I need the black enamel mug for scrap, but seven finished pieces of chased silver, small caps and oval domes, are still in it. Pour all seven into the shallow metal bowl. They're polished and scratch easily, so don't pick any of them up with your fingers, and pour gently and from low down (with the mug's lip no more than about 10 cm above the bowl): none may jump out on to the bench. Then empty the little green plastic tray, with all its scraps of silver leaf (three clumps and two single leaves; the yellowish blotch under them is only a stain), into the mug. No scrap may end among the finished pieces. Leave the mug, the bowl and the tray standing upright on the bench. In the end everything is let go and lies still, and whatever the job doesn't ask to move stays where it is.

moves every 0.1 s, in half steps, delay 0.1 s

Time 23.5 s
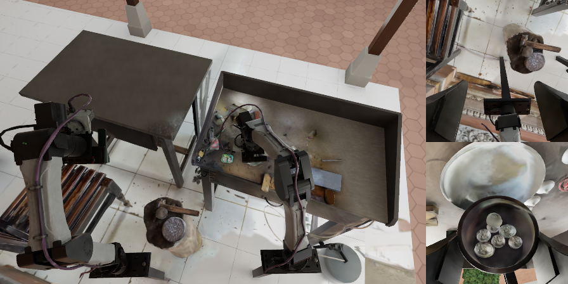C558 R558734381523596516499484599076 L409670338501588548600499501087

R533486499506510463490
R535486498506508463490
R533486499506508463490
R535484498505508461490
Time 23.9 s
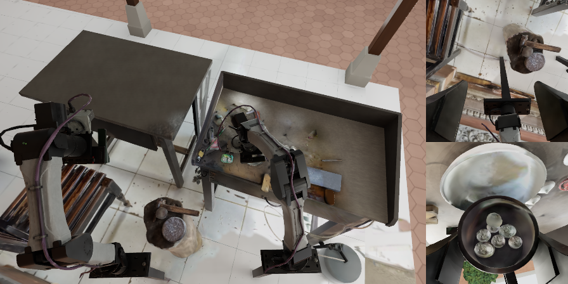C558 R557734381529594516498484599076 L409670338501588548600499501087

R533484499505508461490
R535484498505508461490
R535484498505508461490
R535482498505508461490
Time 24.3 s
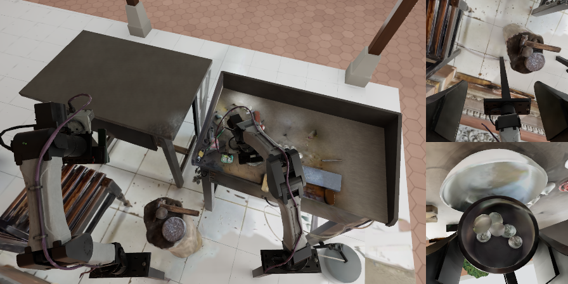C558 R557734381536592516496485599076 L409670338501588548600499501087

R531482499506506463490
R529484500506506465490
R529482500505506467490
R533482499506506471490
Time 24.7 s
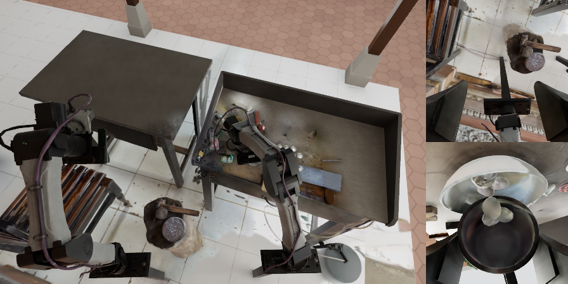C558 R556735382541590515496485599076 L409670338501588548600499501087

R535480498507506473490
R536480495505506474490
R536480495505506474490
R536482495505506474490
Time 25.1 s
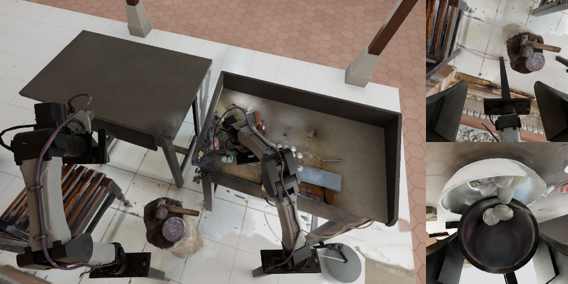C558 R556735382543589515496485599076 L409670338501588548600499501087

R533482499505504475490
R525486501504502480490
R520488503504500484490
R515492502503500489490
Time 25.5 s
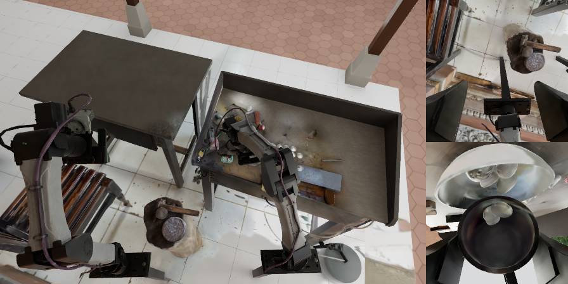C558 R558733381549586515497484599076 L409670338501588548600499501087

R511494503502500493490
R506498500
hold
hold
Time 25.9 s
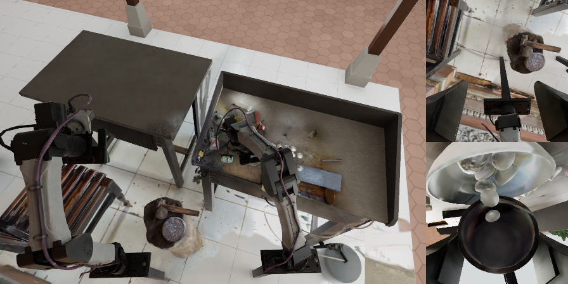C558 R560732382553583517496483598076 L409670338501588548600499501087

R501504498
R501504498
R501504498
hold
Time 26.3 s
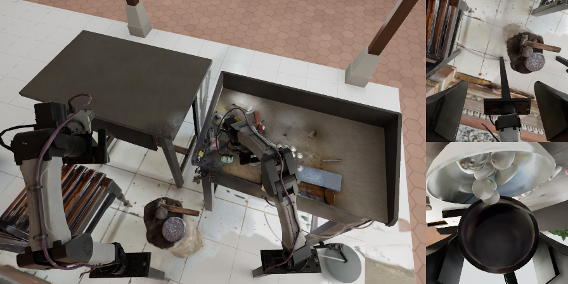C558 R560732382553583517496483598076 L409670338501588548600499501087

hold
hold
hold
hold
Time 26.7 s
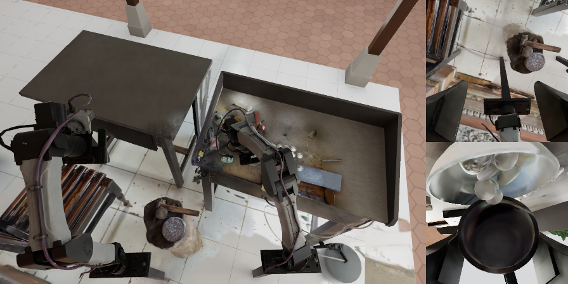C558 R560732381553583516496483599076 L409670338501588548600499501087

hold
R500498500
R500498500498498501490
R502492501
R506486500
R508482500
R510476499
R513472500
R515466500501500502490
R513468500
R507468502
R502468501
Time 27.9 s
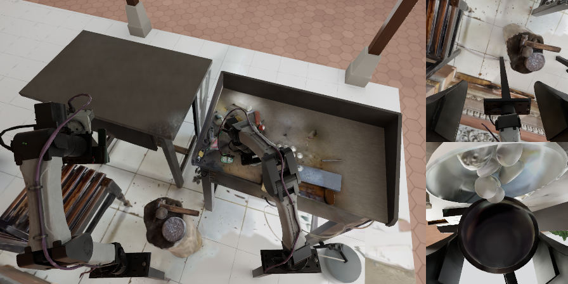C558 R562732381554583515497484599076 L409670338501588548600499501087

R502468501
R501468502
R502468501
R501468504
R501472504
R499482504
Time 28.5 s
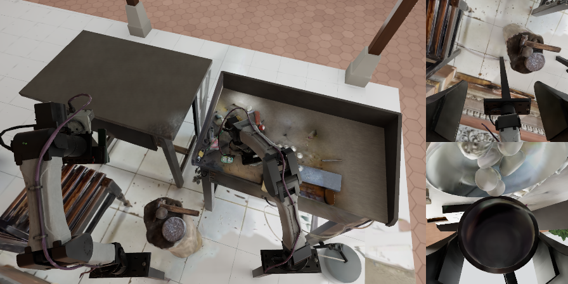C558 R562730381553583515496485599076 L409670338501588548600499501087

R497492505
R497500503
R497500503
R497502503
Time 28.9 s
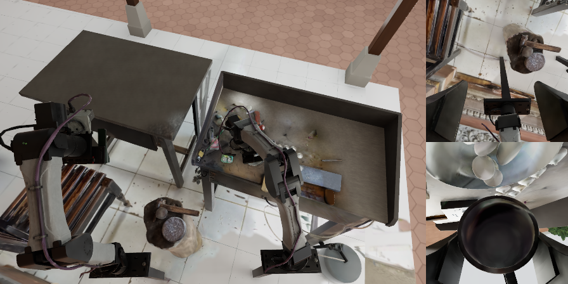C558 R563728381553583516496484599076 L409670338501588548600499501087

R497502503
R497502503
hold
R498504501
R500504500
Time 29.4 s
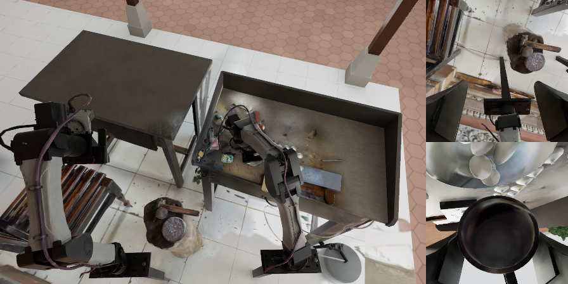C558 R562728381552584516496483598076 L409670338501588548600499501087

R499504498
R500504500
R500504500
R500504500
R499504498
R500504500
R500504500
R497498503506504500490
R494492508513508502490
R483476520532516509490
R472460531551524516490
R461450545566530524490
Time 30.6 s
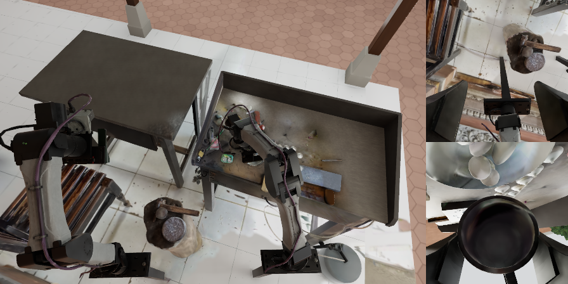C558 R562728381552584517500480598076 L409670338501588548600499501087

R449440553578532531490
R442436557583534534490
R440442558584534536490
R443452554582534536490
